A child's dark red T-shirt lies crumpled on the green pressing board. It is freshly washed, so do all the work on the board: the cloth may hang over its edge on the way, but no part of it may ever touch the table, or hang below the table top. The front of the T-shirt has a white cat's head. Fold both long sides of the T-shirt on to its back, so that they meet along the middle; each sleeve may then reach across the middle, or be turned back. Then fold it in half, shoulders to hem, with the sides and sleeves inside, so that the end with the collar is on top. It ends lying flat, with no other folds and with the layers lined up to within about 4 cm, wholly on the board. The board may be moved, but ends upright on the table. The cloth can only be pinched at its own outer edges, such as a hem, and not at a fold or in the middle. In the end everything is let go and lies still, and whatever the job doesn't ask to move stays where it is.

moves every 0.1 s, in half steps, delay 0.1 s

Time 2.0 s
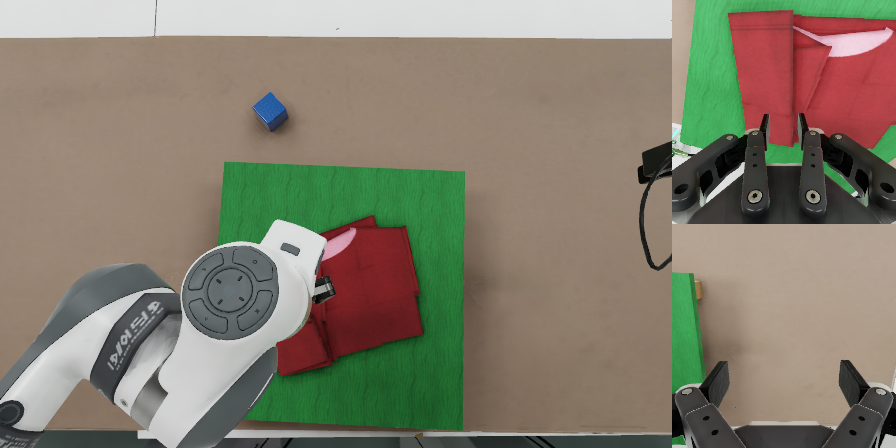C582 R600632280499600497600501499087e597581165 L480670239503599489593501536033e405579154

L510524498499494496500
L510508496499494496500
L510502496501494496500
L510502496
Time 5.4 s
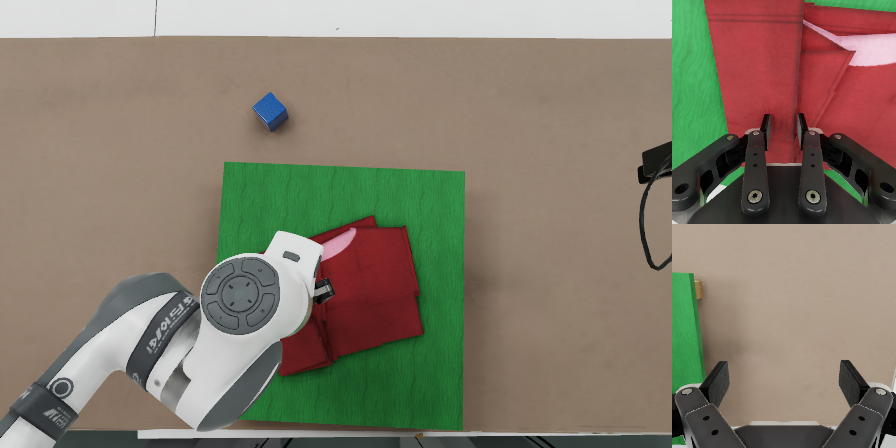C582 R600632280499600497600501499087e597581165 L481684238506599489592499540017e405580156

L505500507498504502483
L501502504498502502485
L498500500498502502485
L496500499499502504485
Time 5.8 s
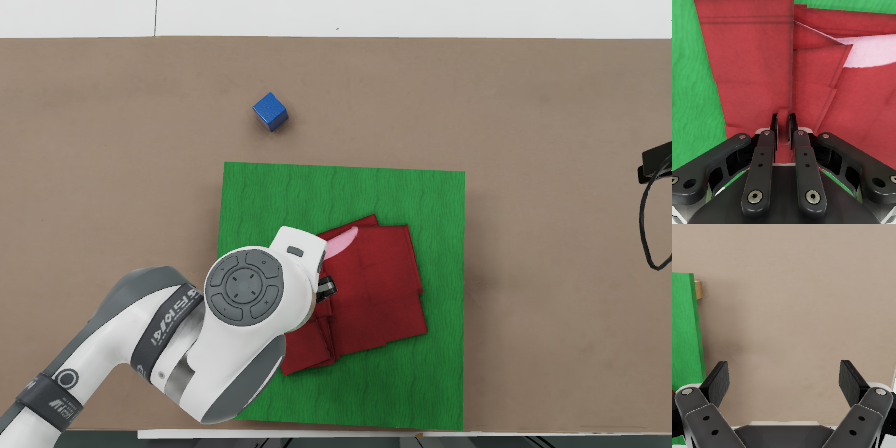C582 R600632280499600497600501499087e597581165 L482684239506599488592499539014e406580158

L495500497
L495500497
hold
hold
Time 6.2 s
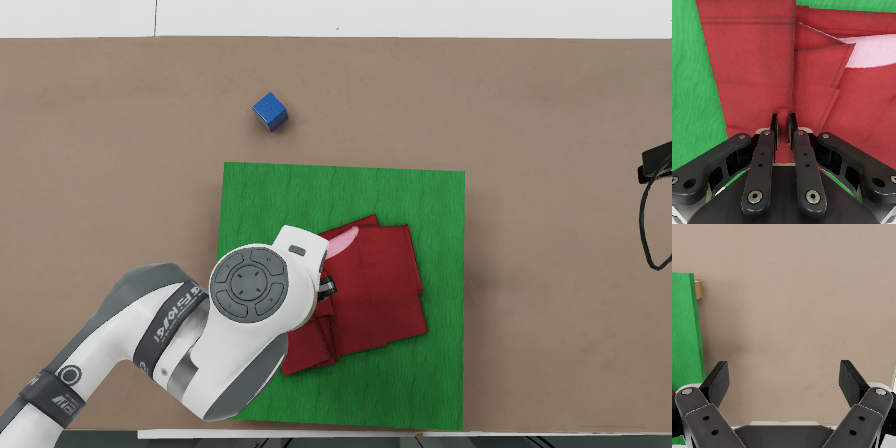C582 R600632280499600497600501499087e597581165 L482684239505599488592500538014e406580158

hold
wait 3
R492506499500492502493 L494482499
R486512498502484502493 L487466496
R465530496505464503485 L470430489503498495490
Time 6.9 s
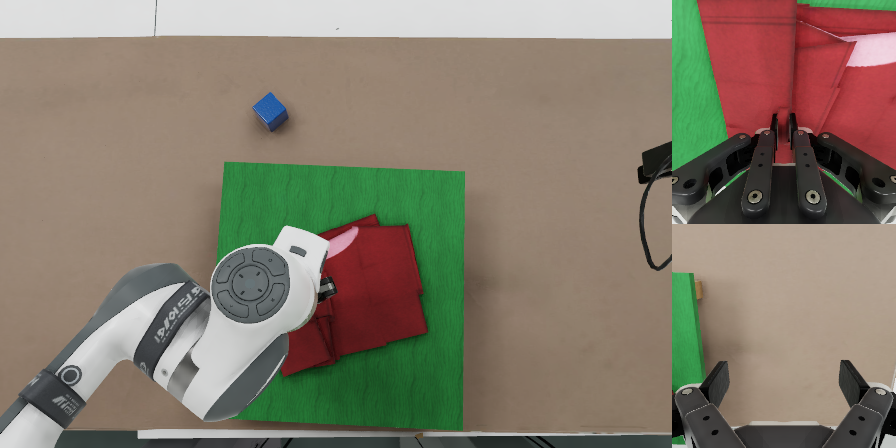C582 R599632280499600497600501500081e596581165 L482683239504599487593501538014e406580157

R446544495507448507491 L454400484505498493490
R427560490510430508484 L428382470509498482490
R414566483512420512491 L412374459511500472490
R406568474515412514484 L397402447517500460490
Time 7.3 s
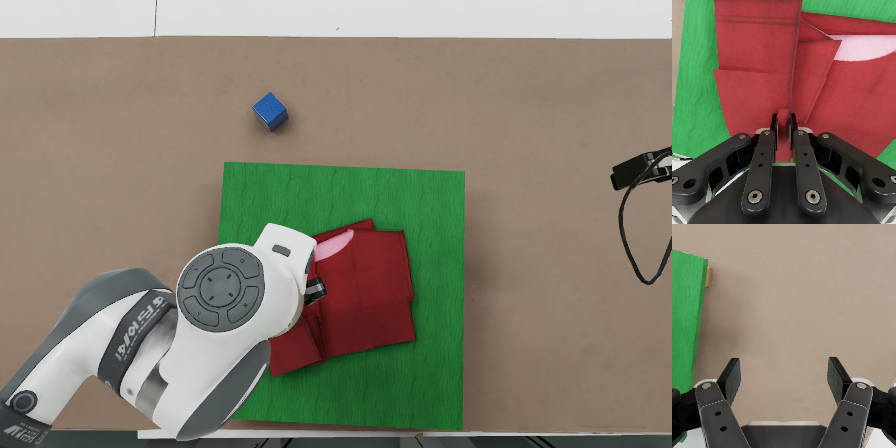C582 R591640282498600499595502531064e596580164 L476669238508599489592496538014e402579148

R405566468515410516491 L388434440520498454490
R409564465515412516484 L391478436523498447490
R413562467515414516492 L398508441528498442490
R418560470513416514486 L409534447530496442490
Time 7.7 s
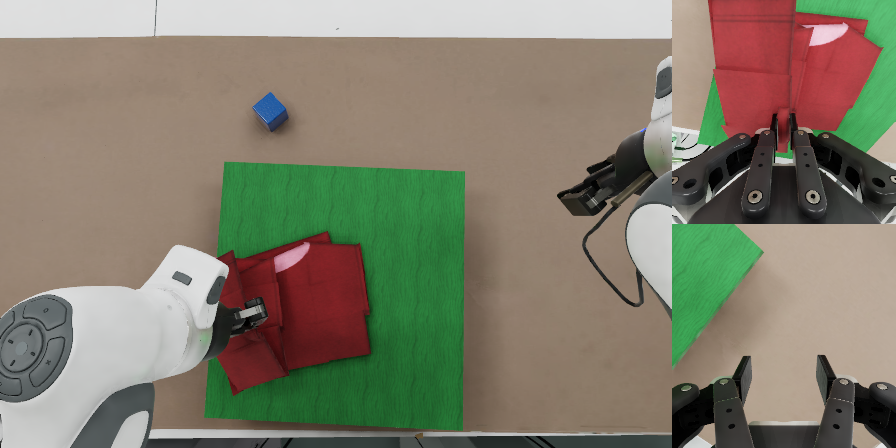C582 R575653280491600502567505574048e594580160 L459662232533594498588470536014e392580125

R420558471513418514493 L420550449530496442490
R422554473513424514488 L437554454527496445490
R427550476513428514494 L450554458525496447490
R433544479512436512492 L464548466524496453490
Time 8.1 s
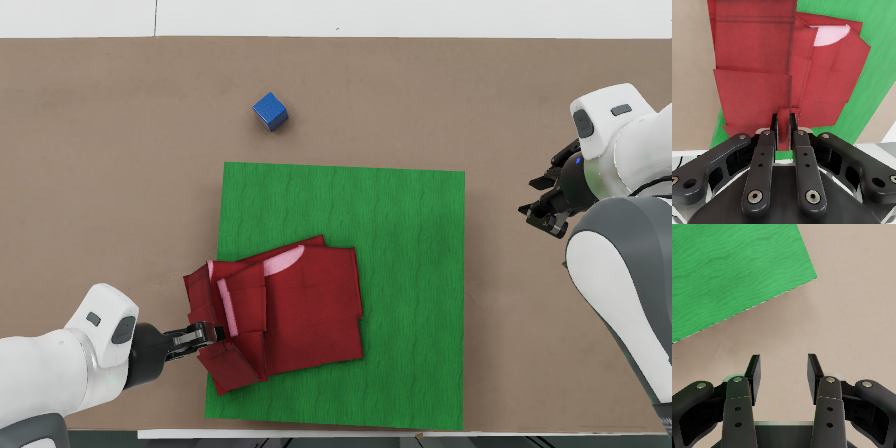C582 R565661278485599501536504593036e593579159 L450670228553584506579448533014e384584113

R440540482510440512500 L475542472521496458490
R451530486508454511500 L484530478518496466490
R462522490508466509500 L491520483516496473490
R475512494505480507500 L496506489513496481490
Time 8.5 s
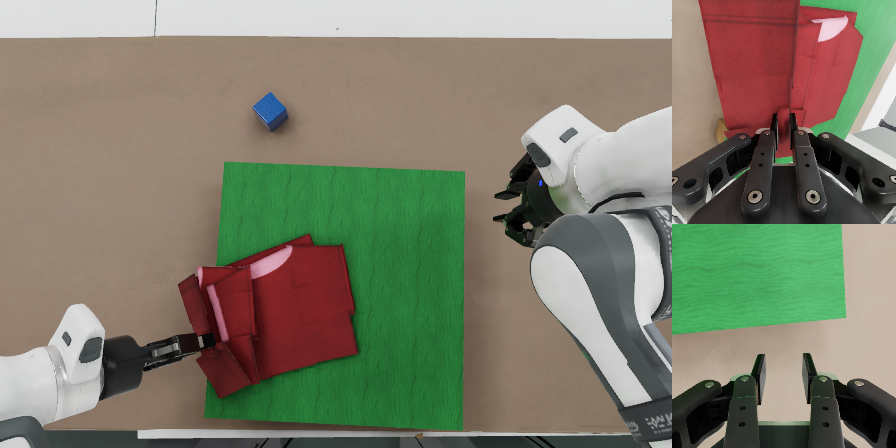C582 R558667276482598500511502599033e593579159 L446677225566575511570435529014e378587109

R481506497503488508500 L501498492510496486490e481518473
R486502498503494506500 L503492493508496490490e487518472
R488500500503496506500 L503492493508496490490
R490500500503496506500 L501492494508494490490
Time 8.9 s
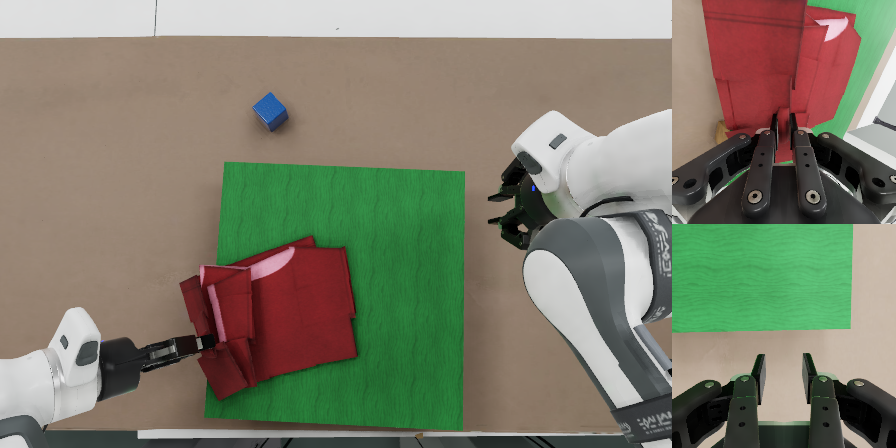C582 R557668275482598500507501600033e592579159 L446677225567573511569433528014e376587108

R490500500503496506500 L501492494508494490490
R492502499 L499496492507496493490
R494500499 L499496492506498497490
L499496496
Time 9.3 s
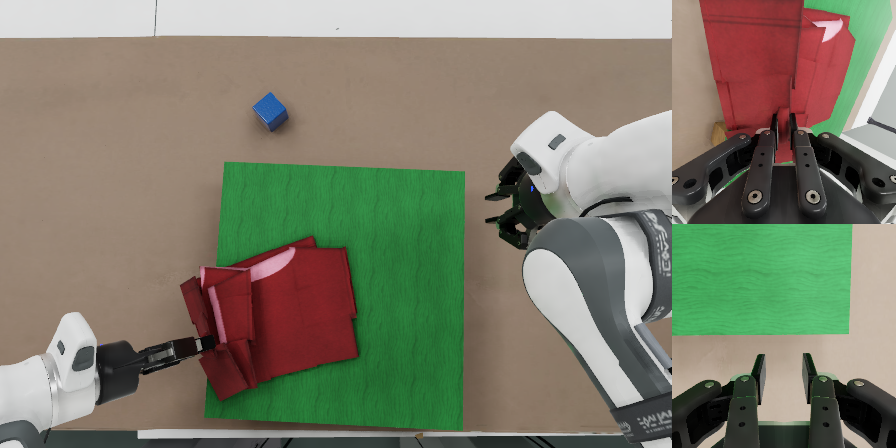C582 R556668276480598501506500600033e592579159 L446677224569571514566430528014e375588106

hold
hold
L503502504
L503502504
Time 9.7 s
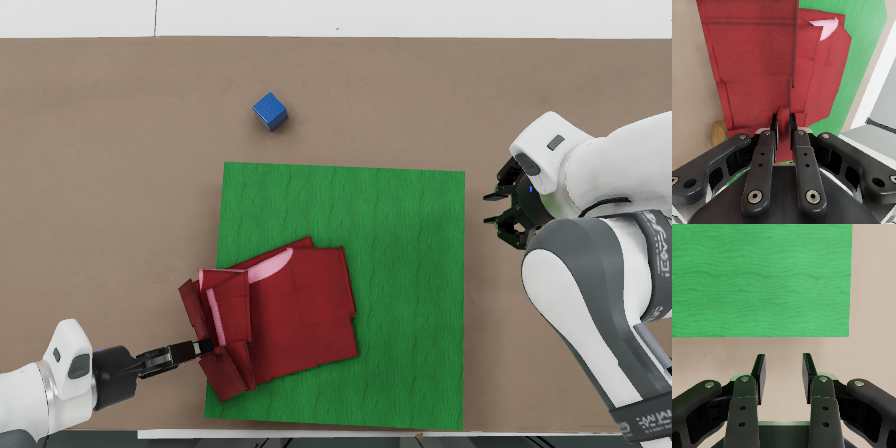C582 R556668276479598501505500600033e592579159 L446676224570570516565429527014e375590104

L503502504
L501502504
L501502504
L501502504
L501502504
R476500492 L501502504
R451502486 L501502504
R404504476500498498500 L501502504
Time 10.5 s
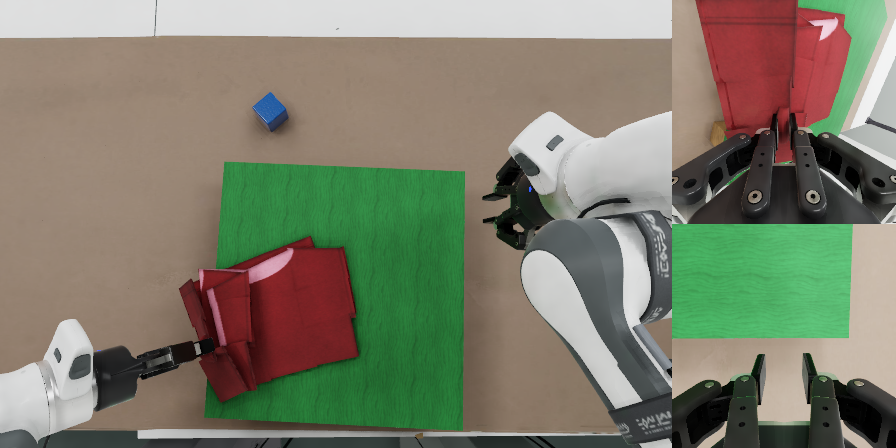C582 R554668275479598501504500600033e592579159 L446676224570570516565429527014e375590105

R369508468 L501502504
R345510464499500496500 L501502504
R340512467 L501500504
R343516473499500494500
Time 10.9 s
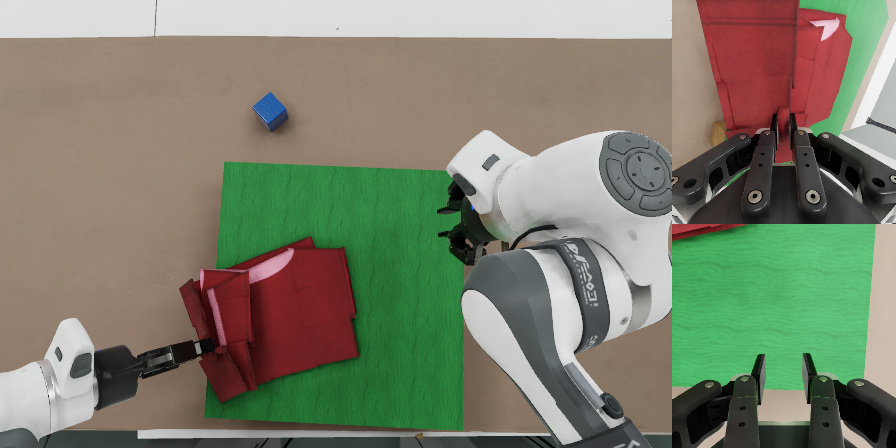C582 R531667268478598500501500600033e589579158 L446676224569570515566429527014e375589105

R347520482499500492500
R348524492498500490500
R346524501500500490500
R357532509500500490500
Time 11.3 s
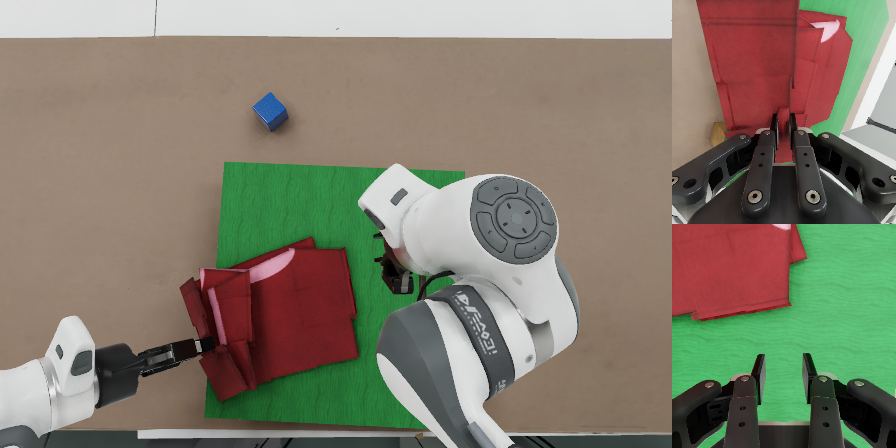C582 R507668259479598499499500600033e584581161 L446676224569570515566430527014e375589106

R372540512500500490500
R415562523501502492500
R453582533501504492500
R482586536501504492500
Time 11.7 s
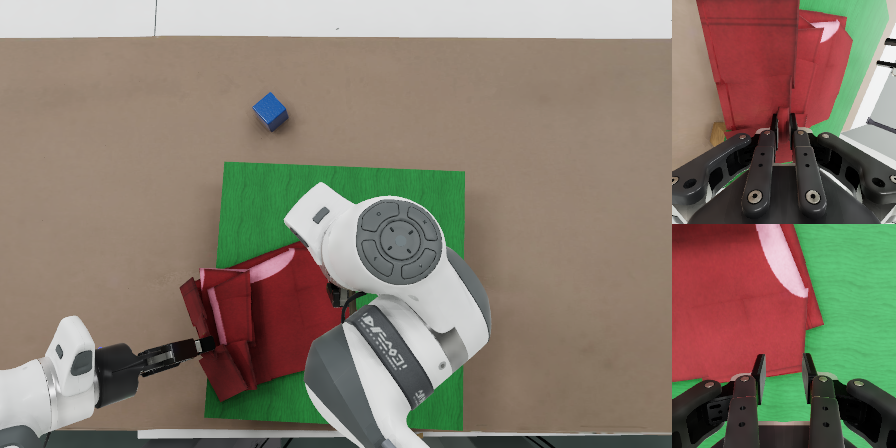C582 R491674257480598498497501600033e579583167 L446676224569570515566430527014e375589106

R496582535503506493500
R499564529503504493500
R502548524503504493500
R503532520503504491500
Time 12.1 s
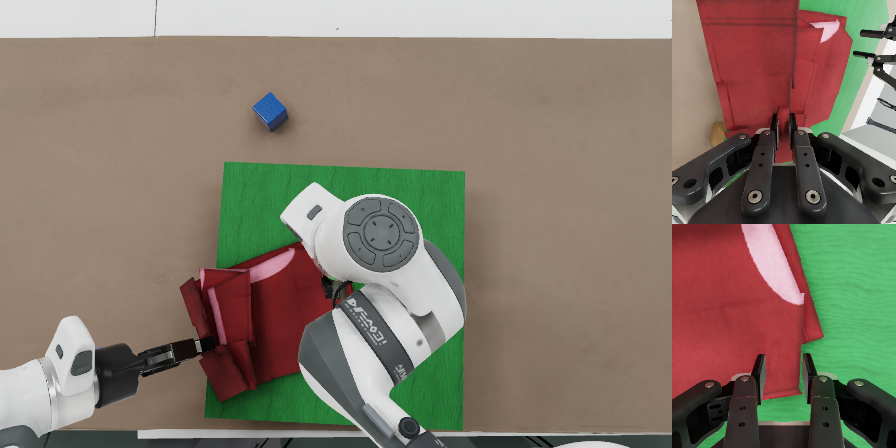C582 R490684259479598498497502600033e577585171 L446676224569570515566430527014e375589106

R503520520503504493500
R503516520503504493500
R503516520503504493500
R503516520503504493500
R503516520503504493500
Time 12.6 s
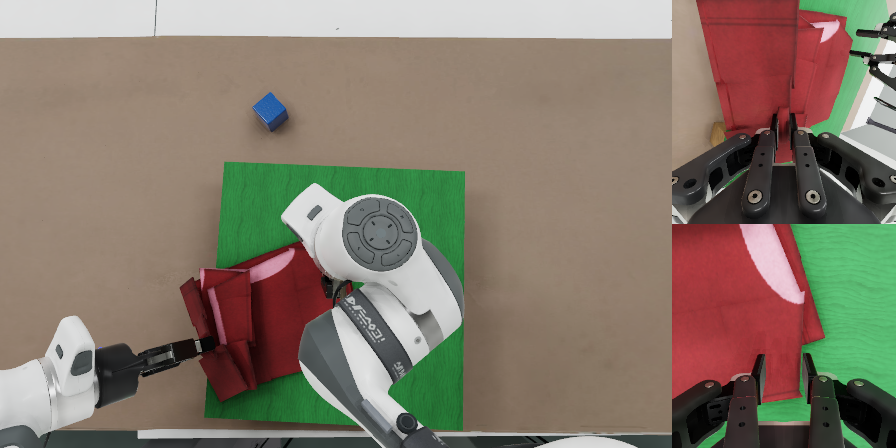C582 R491684259480598498498501600033e577586172 L446676224569570515566430527014e375589106

R501516518503504493467
R498512514501502496467
R494506511500500498467
R493498507500500500483
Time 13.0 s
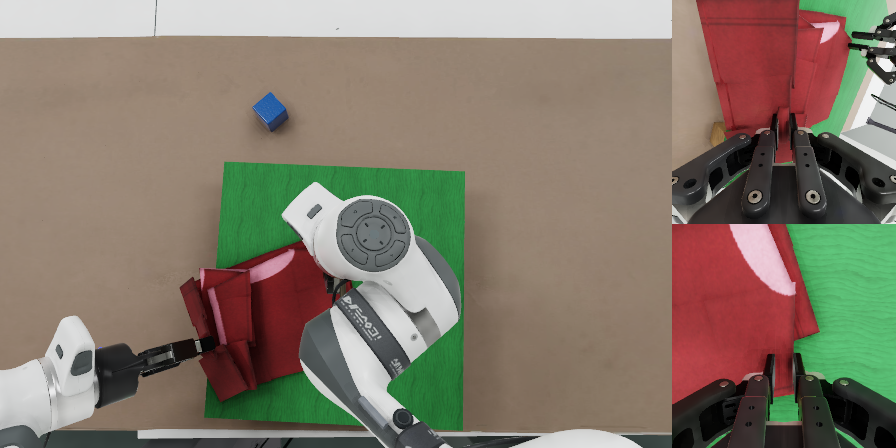C582 R491687261483598500499500600012e576586173 L446676224569570515566430527014e375589106

R494496503500500500488
R498496500500500500488
R499496496500500500488
R501498496
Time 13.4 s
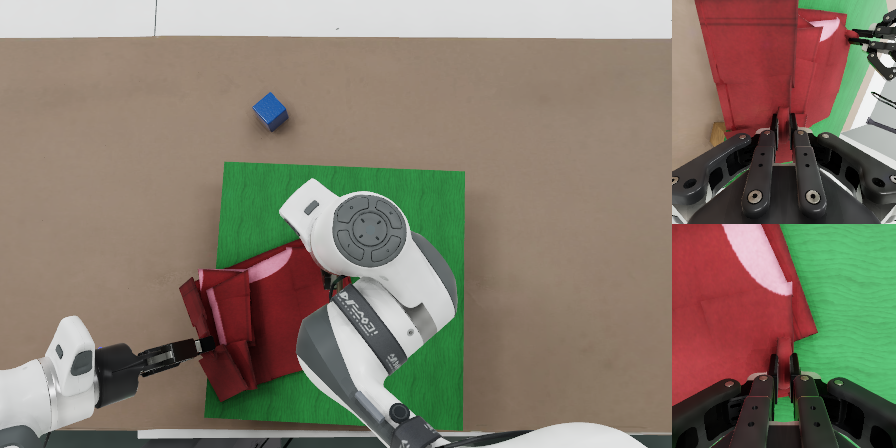C582 R490686261482598500499500600012e576587174 L446676224569570515566430527014e375589106

R503498495
R504500497
R504500497
R504500497
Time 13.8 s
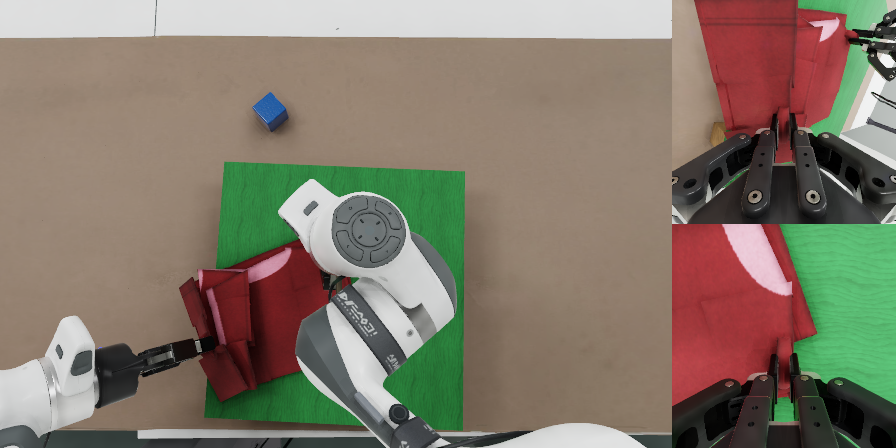C582 R490686261482598500499500600011e576587174 L446676224569570515566430527014e375589106

R504500497
R504500497
R504500497
R514498498 L504496501502502498490
R522498498500504498490 L509494505501502496490
R547496500500508498490 L520486511503508491490
R567496500500512500490 L529478517506512487490
R589494499500514500490 L541474525509516480490
R603490494500518500490 L548476530508520476490
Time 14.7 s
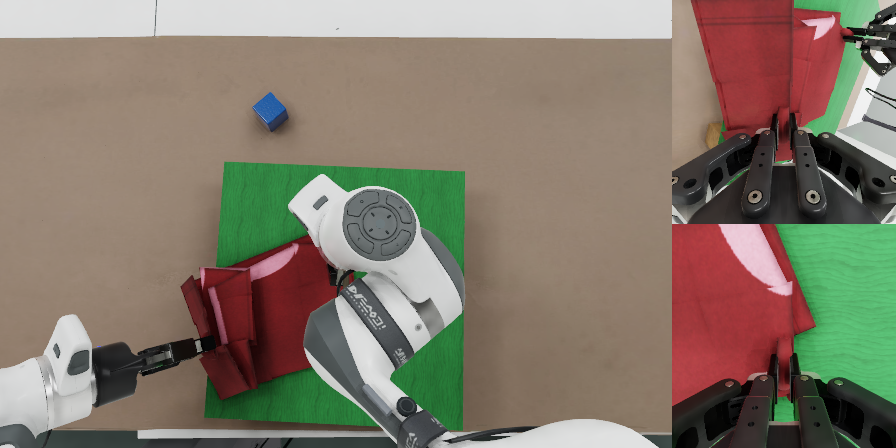C582 R496687264484599500504501600011e577586173 L448673225574566515562425524014e372588108

R608486489500518502490 L547486536507522472490
R607486485501520504490 L544492545507524470490
R604486482501520506490 L542500552509522470490e532450626
R598488481501520508490 L539508558509522470490e546450634
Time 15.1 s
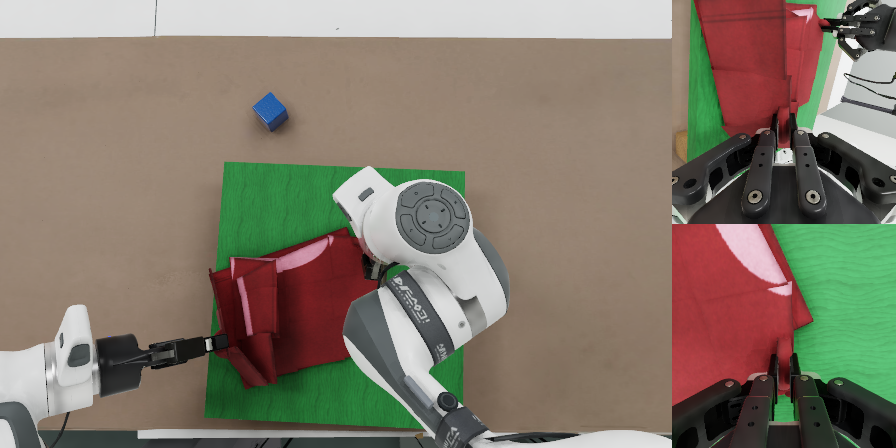C582 R512687265486599501513501599011e582583168 L455669227585552509550415514014e370586117

R590490480501520508490 L535516559509520472490
R584492481503518508490 L533522561507520472490
R564492483504516510490 L526522556506514479490
R548492484504512510490 L521522551505512485490
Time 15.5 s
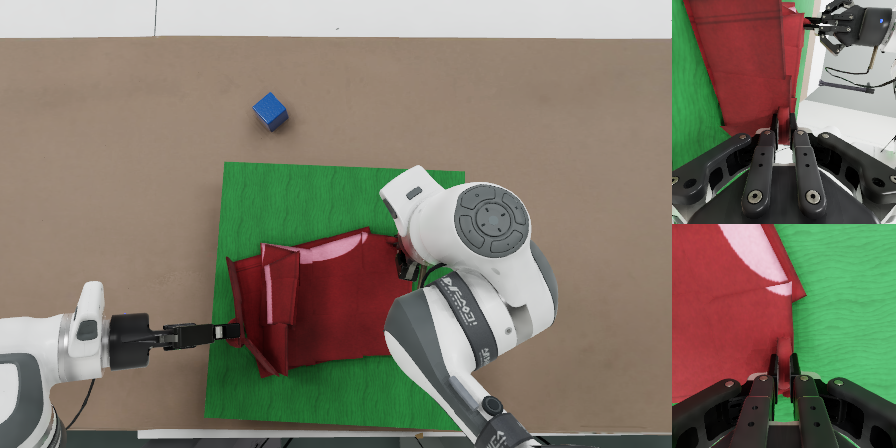C582 R526687265487599503521500598011e585581163 L459669232593537502537407508014e374581131

R527490483502508510490 L515518540505506493490
R511490484502506510490 L509514531505504495490
R503490485502504510490 L506510523506502497490
R500492488502502510490 L503506520
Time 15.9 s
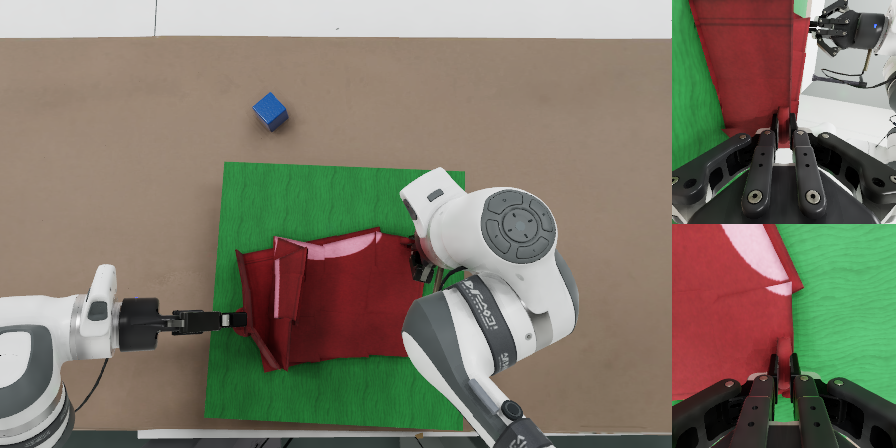C582 R529686264487599503524500597011e587580161 L461671234594535499534406507014e377579139

R500492488502502510490 L503506518
R500492488502502510490 L503506518
R502492489503500508490 L503508516
R503492491 L502510512
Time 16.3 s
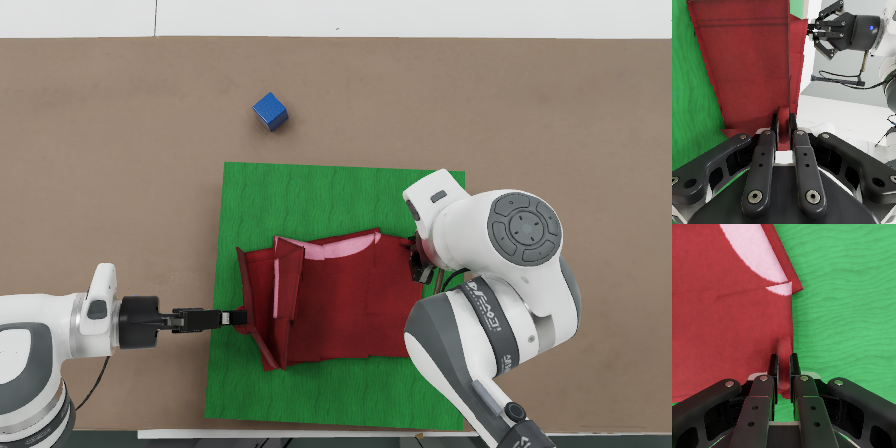C582 R529686263484599504526500597011e587580159 L461671236594533500533406505014e378579140

R501494494 L501508508
L501504504
L500504500
R496504503 L499504496
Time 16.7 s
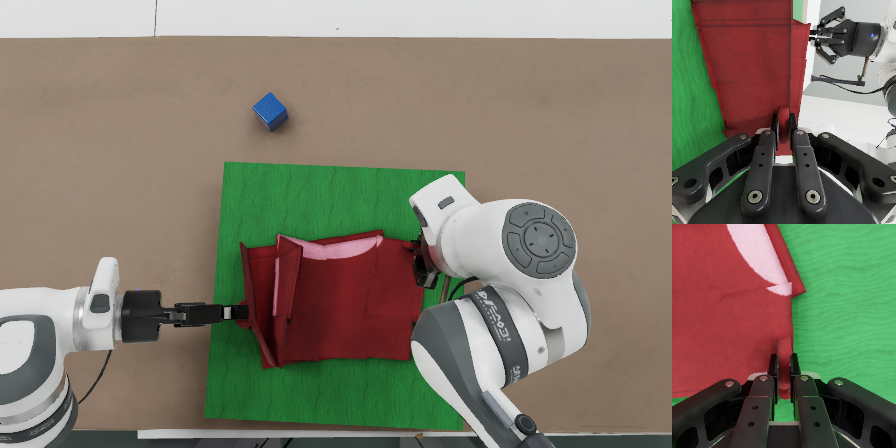C582 R529685262483598505525500597011e588579158 L461671237594533500533406504014e380579142

R496504503 L499504496
R496504503 L499504496
R497502505 L499504496
R497502505 L499504496
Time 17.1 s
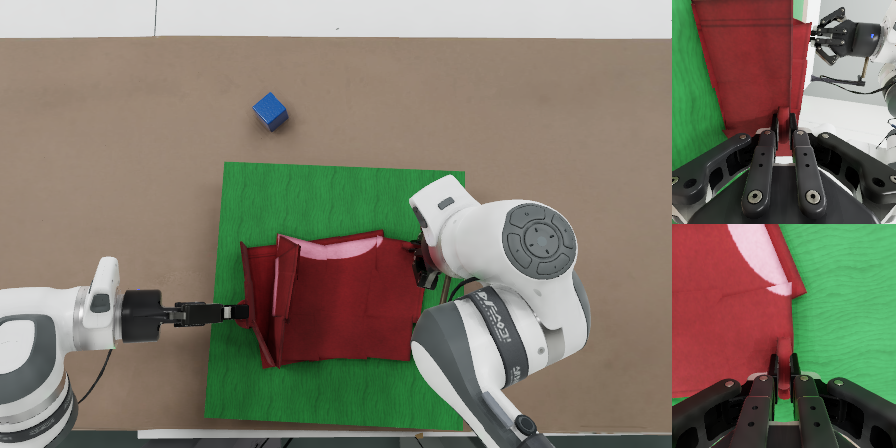C582 R529685262483598505525500597011e588579157 L461671237594533500533406504014e380579142

R497502505 L499504496
R497502505 L497504496
R497502505 L497504496
R497502505 L497504496
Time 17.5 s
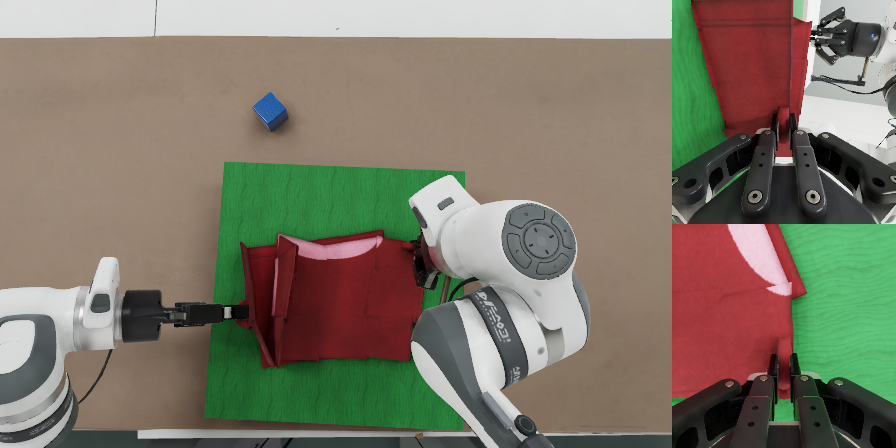C582 R529685262483598505525500597011e588579157 L461671237594533500533406504014e380579142

R497502505 L497504496
R497502505 L497504496
R497502505 L497504496
R499502504 L497504496
R495502505 L497496496501500496490
R490502504 L495486495502500487490
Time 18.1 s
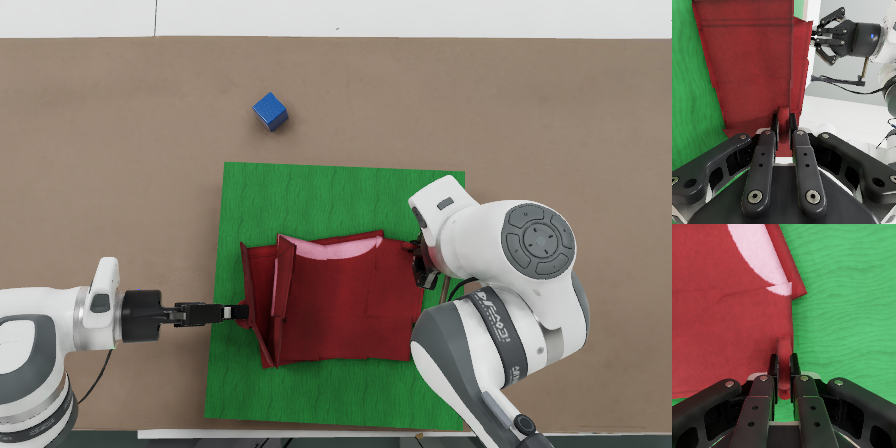C582 R529685262483598505524500597011e588579158 L461671237594533500533406504014e379579142

R484500503 L491468493503500471490
R478500500 L487450496507500456490
R475500498 L484440501509500446490
R475498498 L483440507510500441490
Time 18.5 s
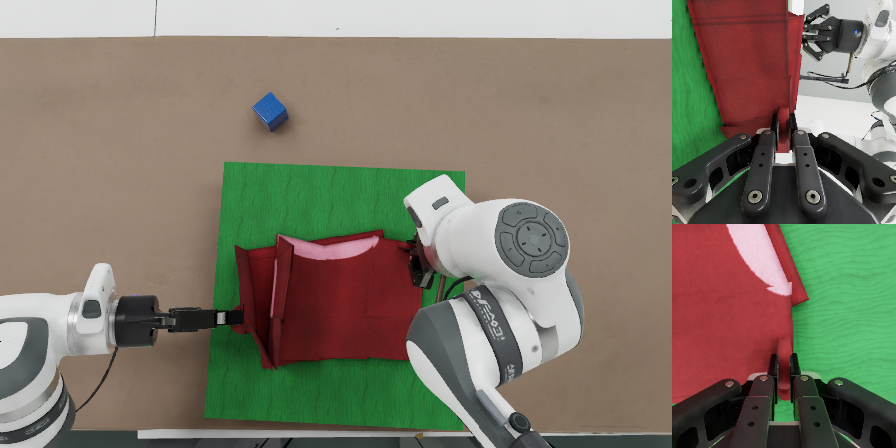C582 R527686262483598504523500597011e587580159 L459668235599517501517402504014e379579145

R477498498 L480462512511500447490
R480498500 L478484512510500454490
R484498499498506498490 L476508514508500466490
R488500500498506498490 L474524515507502472490
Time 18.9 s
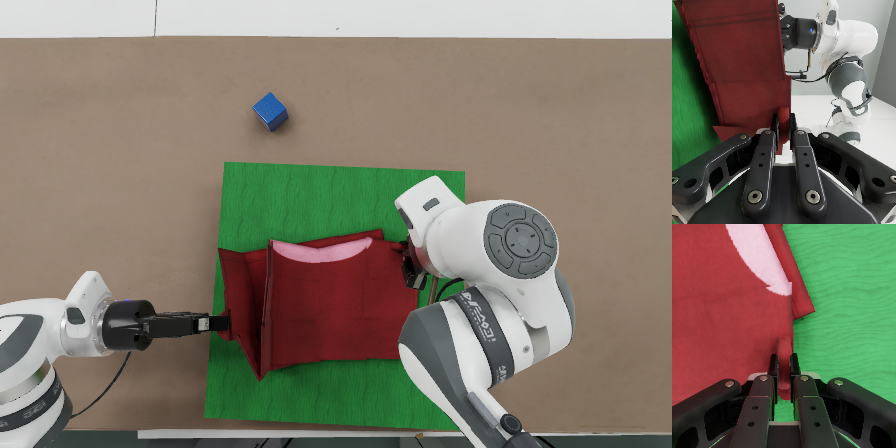C582 R524685262482598504522500597011e587580159 L455665233600492502492400501014e384579154

R490500500498506498490 L478522516507502481490
R491500497 L481516520505502485490
R493498497 L490502522504502489490
R495498497 L494488521505502493490
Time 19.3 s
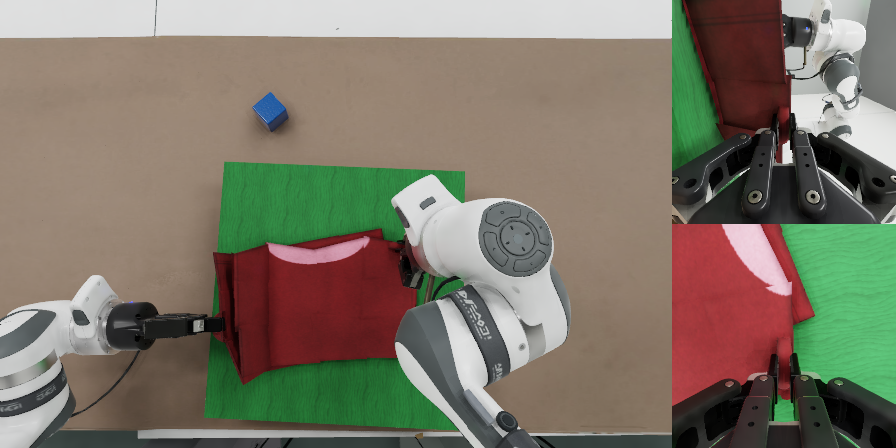C582 R524686262482598504523500597011e587580160 L452671233599486502486401500014e391581166

R495496497 L495480519505502493490
R497498496 L495474519505502493490
R497498496 L497472517505502493490
L497474517505502493490
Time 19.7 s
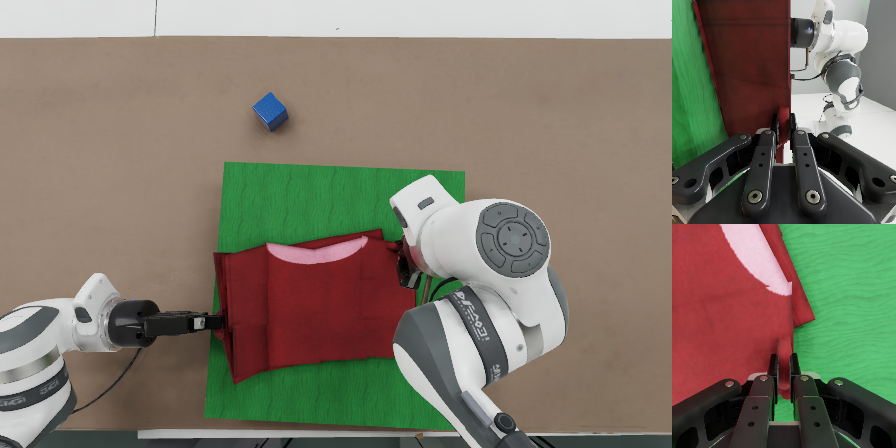C582 R523685262482598504525500597011e586580160 L452671233599485501485401499014e393582168

R504500499 L497482515503502495490
R508500501 L495490509
R509500503 L499498504
R507500503
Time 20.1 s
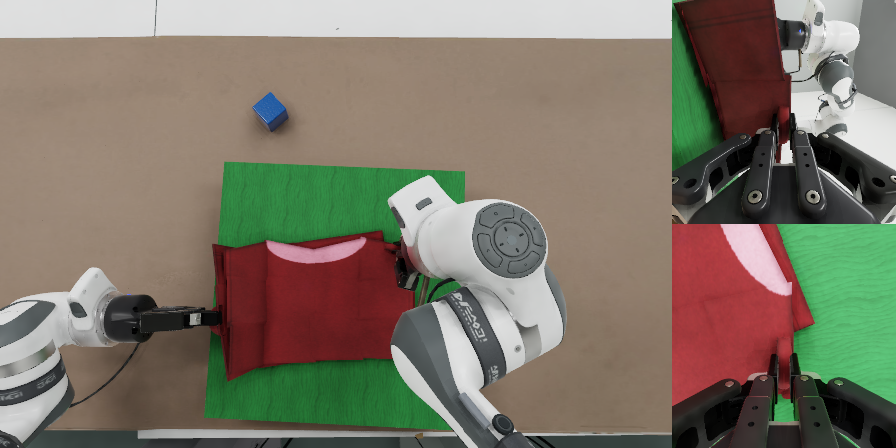C582 R523685262482598504525501597011e586580160 L451669235599483501483402497014e393582169

R504500501
hold
hold
hold
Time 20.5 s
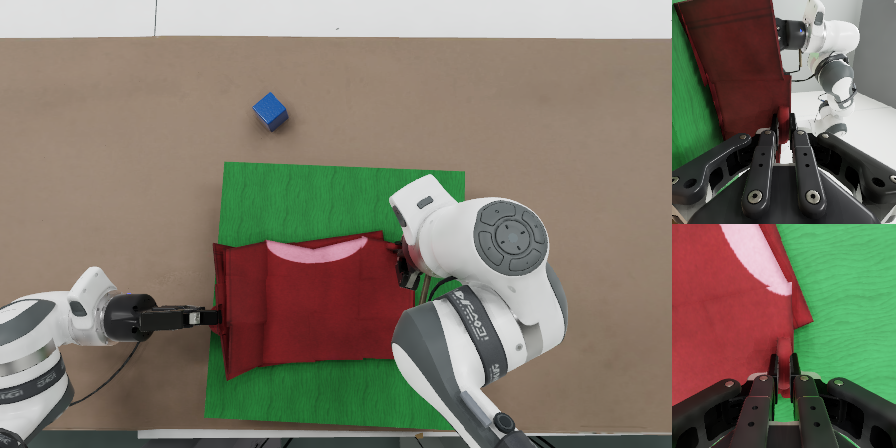C582 R523685262483598504525501597011e586580160 L451669235599483500483402498014e394582169

hold
hold
hold
hold
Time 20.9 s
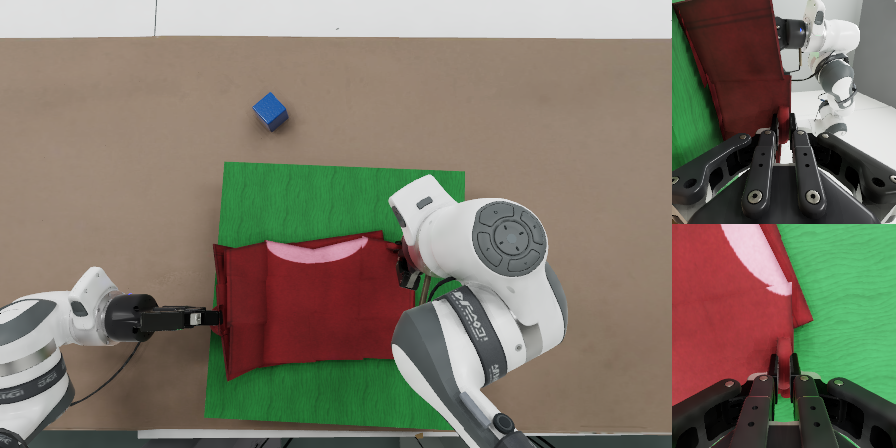C582 R523685262483598504525501597011e586580160 L452669235599483500483402498014e394582169

hold
L500498500500500500514
L500498500500500500512
L500498500500500500512
hold
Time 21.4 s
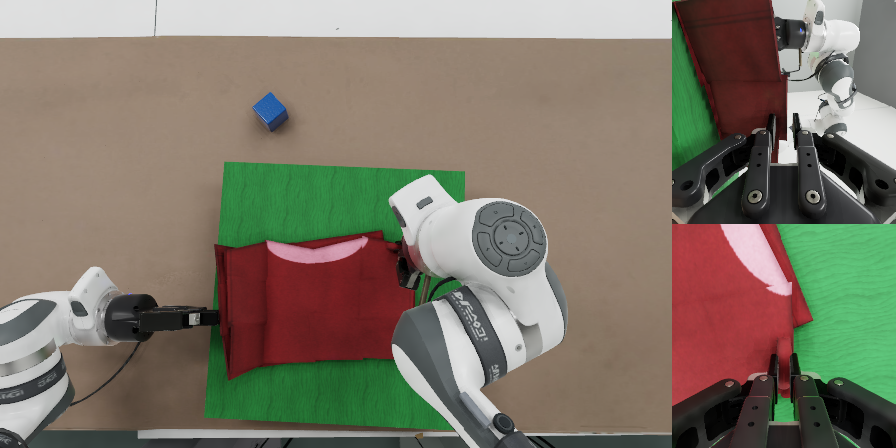C582 R523685262483598504525501597011e586580160 L452669235599483500483402498026e394582169

L492498499499500504500
L484498499499500506500
L465496496497500517500
L448494491496500525500
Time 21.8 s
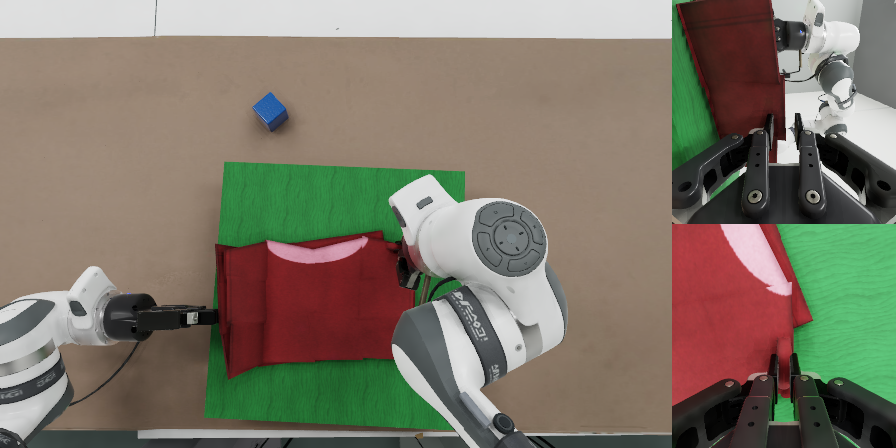C582 R523685262483598504525501597011e586580160 L450670236599485501485401498026e392582167

L434486485497502531500
L426476483498502533500
L434472485500508536500
L446474491501512540500
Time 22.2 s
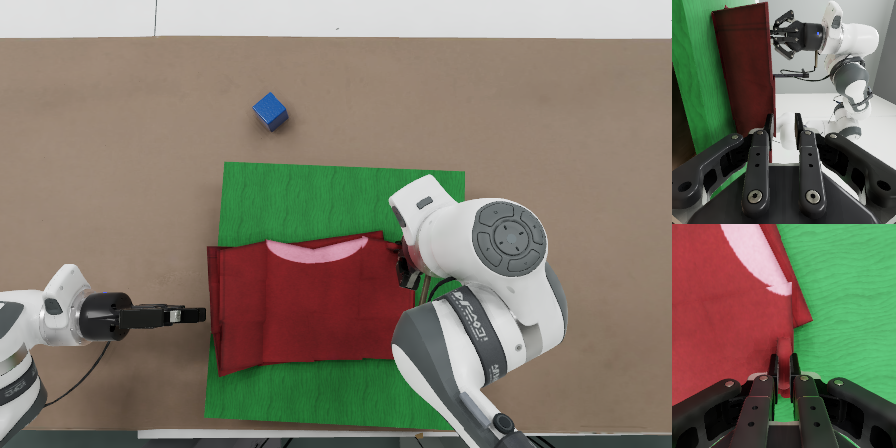C582 R523685262483598504525501597011e586580160 L441670236600501500501400501026e385580158

L462480501502520546500
L473486507503524550500
L480490512503528554500
L480494516504528556500
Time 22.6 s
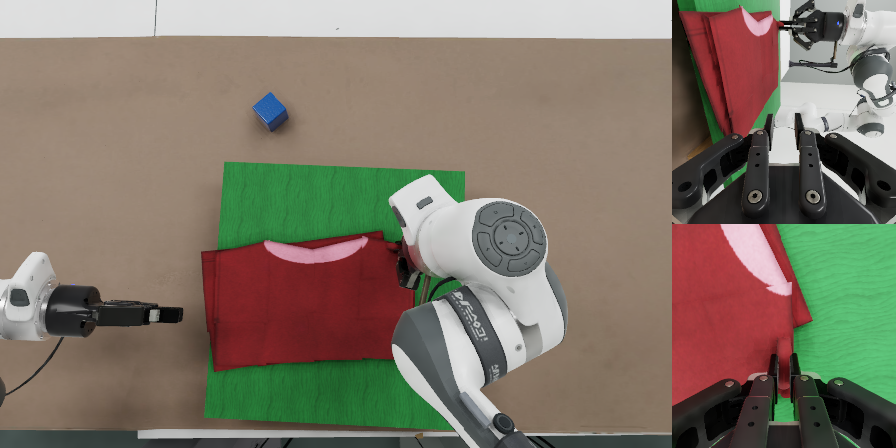C582 R523685262483598504525501597011e586580160 L436667237597523489523403499026e380579149

L477496518504528556500
L473496519504526556500
L474498523509528553500
L474500525513530553500
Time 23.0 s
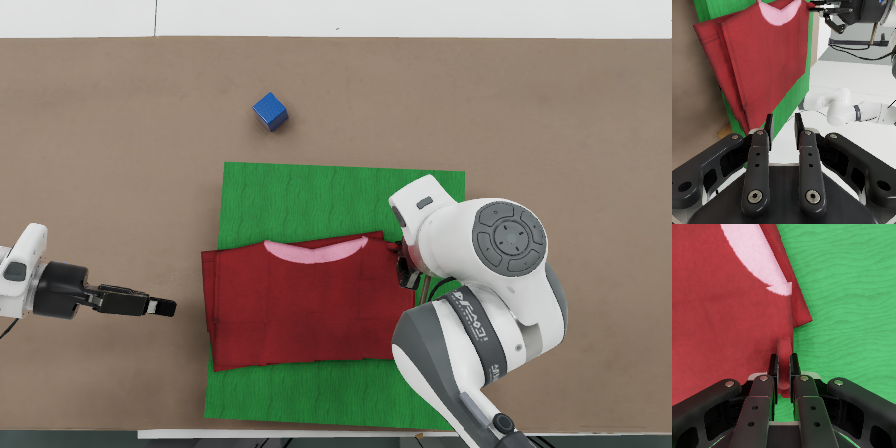C582 R523685262483598504525501597011e586580160 L434665239585547476547412492026e381579148

L479506532524536546500
L485512539534544541500
L488520547543550537500
L489526553551558534500
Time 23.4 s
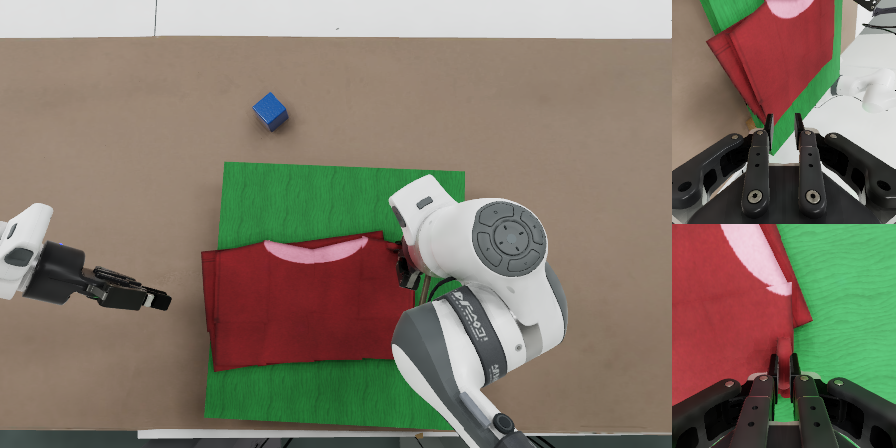C582 R523685262483598504525501597011e586580160 L433663243569566470559425470026e383579150

L487528555554560531505
L488526557554562531505
L486522557556562531505
L486518557556562529500
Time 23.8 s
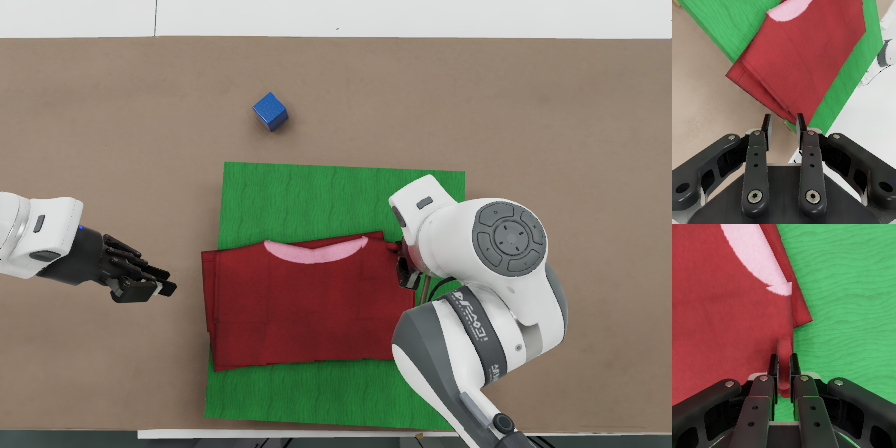C582 R523685262483598504525501597011e586580160 L433665250550582473554446436031e386578152

L485514555556564529500
L485512555556564529500
L487510553555562527500
L489508551553560525500
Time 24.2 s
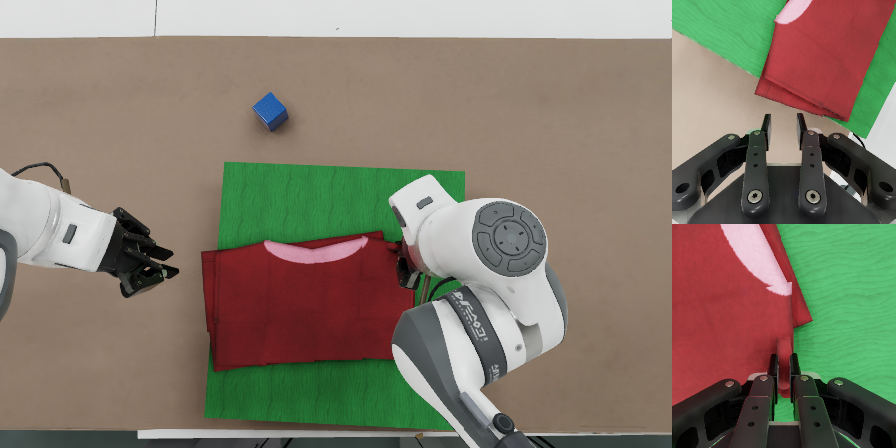C582 R523685262483598504525501597011e586580160 L433667257532594484536473411031e388578153

L488504539544548519500
L488502524535538514500
L485502509524526510500
L486500498516518507500
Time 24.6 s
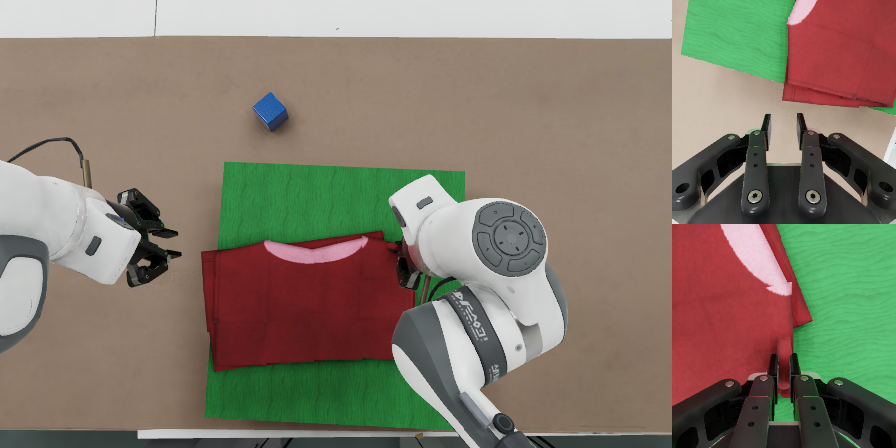C582 R523685262483598504525501597011e586580160 L433668264522597495519491402031e389578153

L487500494511512504500
L487498494509508503500
L487500494509508503500
L487500494509508503500
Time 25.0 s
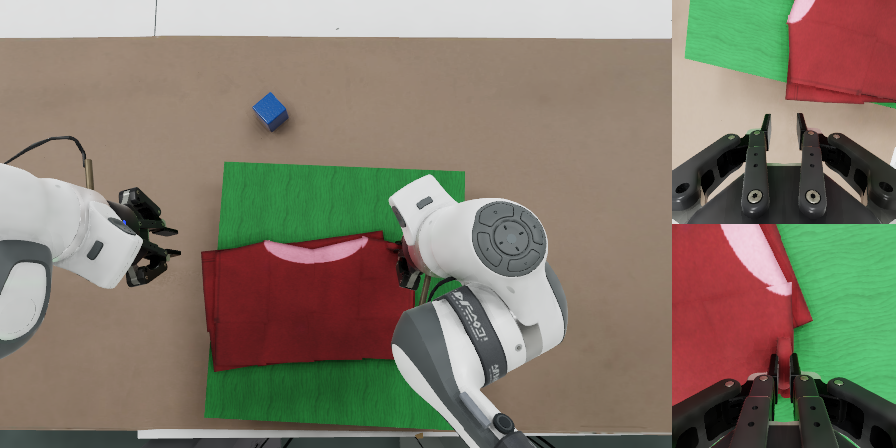C582 R523685262483598504525501597011e586580160 L432668264521598497517493402031e388578152

L488500492507506503500
L493498493
L495498497
hold
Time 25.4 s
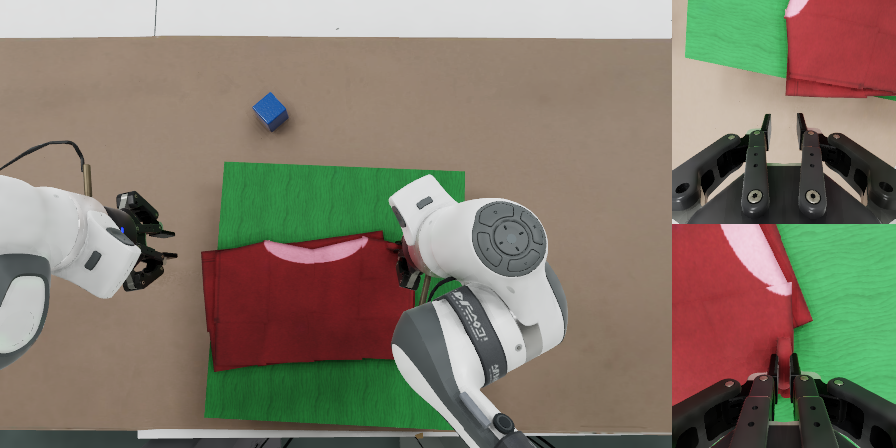C582 R523685262483598504525501597011e586580160 L431667262520598499514496401031e387578150

L498502502
L499502504
L501502504
L501502504
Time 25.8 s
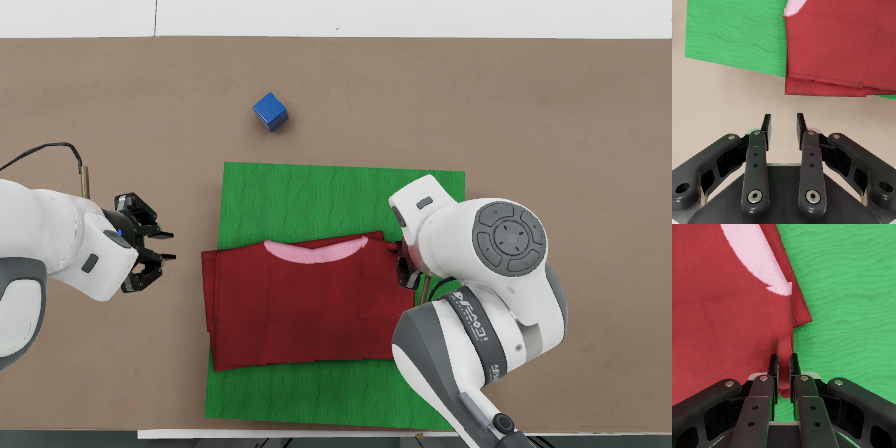C582 R523685262483599504525501597011e586580160 L431668262520598499514496401031e386578149

L501502504
L501502504
L501502504
L501502504
L501502504
L529506501500496502500
L557512500503492504500
L601526495503486506500
L632538491505482507500
L610564491503486508500
